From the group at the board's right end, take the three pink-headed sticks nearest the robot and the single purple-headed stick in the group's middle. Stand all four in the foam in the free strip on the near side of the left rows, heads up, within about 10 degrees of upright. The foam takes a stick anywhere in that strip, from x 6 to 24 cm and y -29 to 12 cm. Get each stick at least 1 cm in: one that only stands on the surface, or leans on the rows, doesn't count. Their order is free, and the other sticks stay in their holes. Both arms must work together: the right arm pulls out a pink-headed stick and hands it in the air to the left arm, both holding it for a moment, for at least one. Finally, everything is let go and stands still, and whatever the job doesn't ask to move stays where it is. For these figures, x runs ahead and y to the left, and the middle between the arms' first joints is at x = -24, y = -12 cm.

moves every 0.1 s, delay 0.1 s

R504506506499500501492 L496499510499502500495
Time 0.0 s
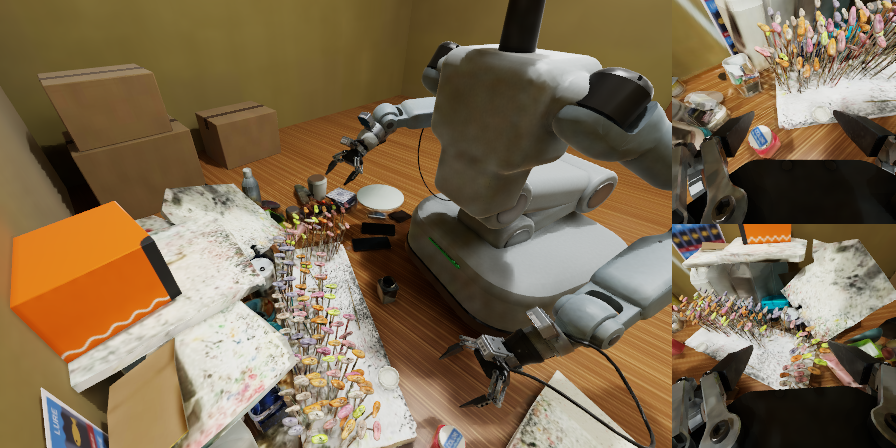C538 R499629478437558448437501578102e635581537 L558669324419558489488501599101e693583365

R508512511498499501492 L491499519499505501500
R514522521497499500481 L484497536499509502488
R515526525496499501485e512482499 L479497546497512502490
R517530529496500501477e510483500 L474495555497514502483
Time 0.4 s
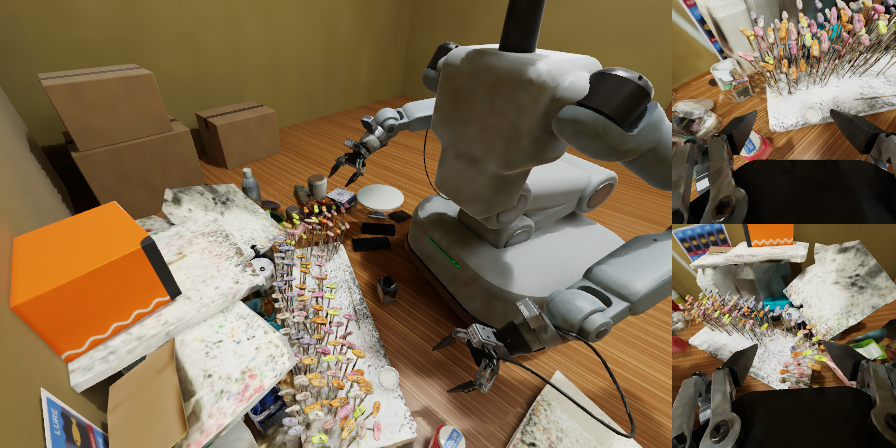C538 R503634484436552444435502576083e638577535 L554669336418557496499505600090e692583364

R519530527496500500485 L473494557497515503487
R519530527496500500478 L472494558497515503482
R518529527496500501485 L473495559497515503488
R517529527496500501477e498496504 L473494559497515503482
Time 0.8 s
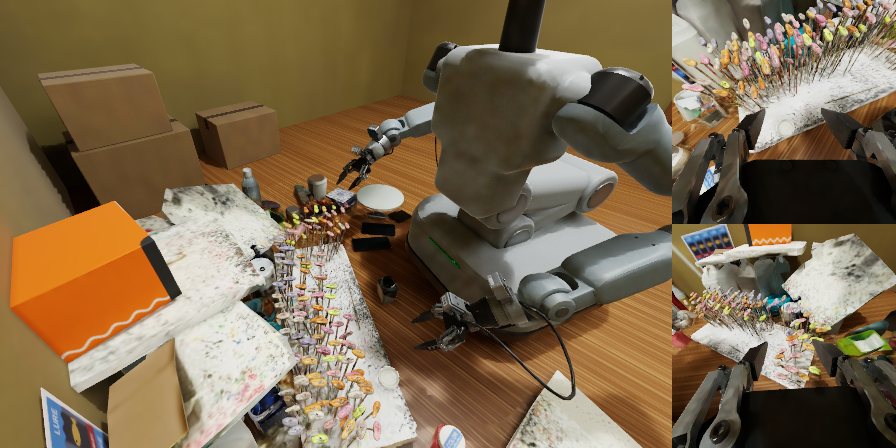C538 R509643492436548440434505575061e641574535 L545668356417555509517509598072e689587360

R517529526496500500484e495498507 L473494558497515503487
R517531525496499500479 L473494558497515503482
R516532524496499501487 L473494558497515503488
R511534521496499501484 L472495558498514502483
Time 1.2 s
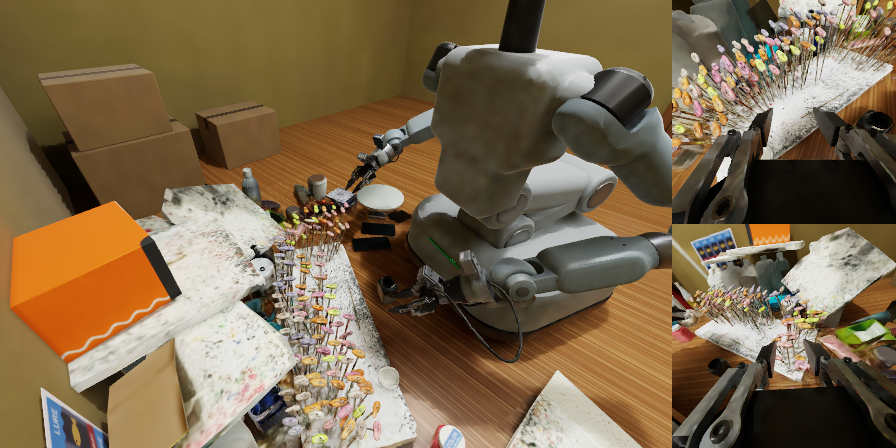C538 R516655503436542436432508573033e639576536 L534667382419554526539516591049e680596356

R508535519495499501490 L471496558498514502489
R502537513495499502493 L470497557497514503486
R499540509496500502500 L470499556497514503491
R497532504497500501500 L470501556498513503489
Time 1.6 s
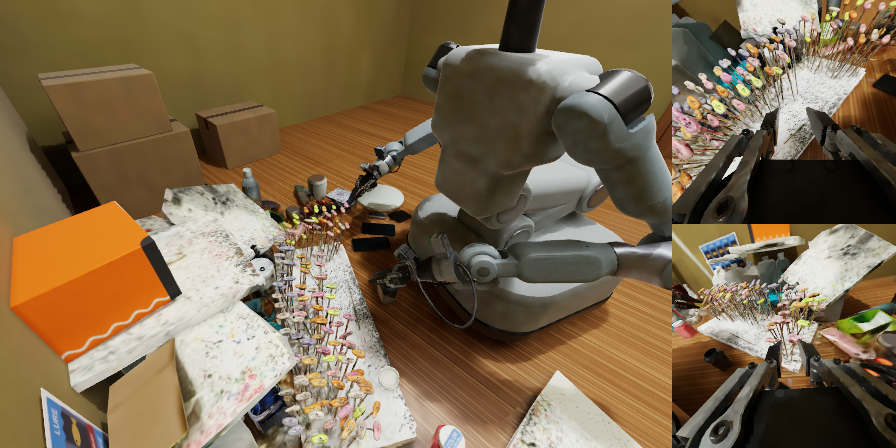C538 R518669508436536432430510571023e633584536 L523666405424553539556521580033e667607356

R497525503497500500500 L469503554498513502493
R497512502 L468505554497512502492
R499505501 L466505552497512502495
L466508553498511501500
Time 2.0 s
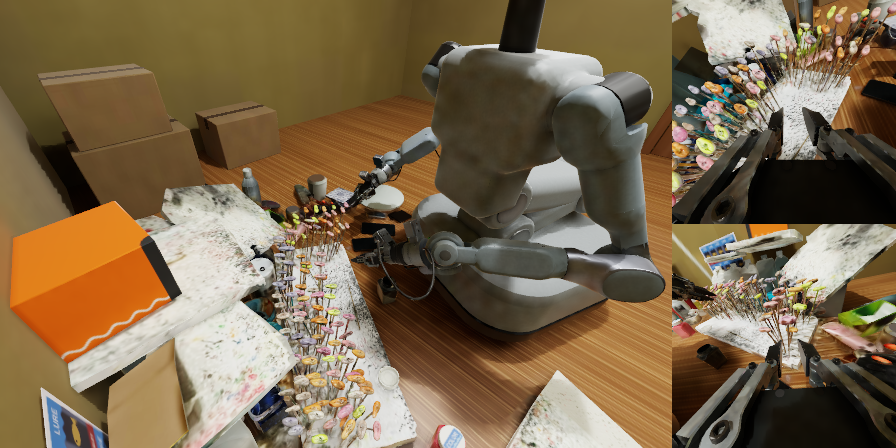C538 R518675509436534431431512571023e628590536 L511668427431552550568525569023e648618360

L464510549497510502500
L465512549497511502500
L465513549497511501500
L466513545498509501500
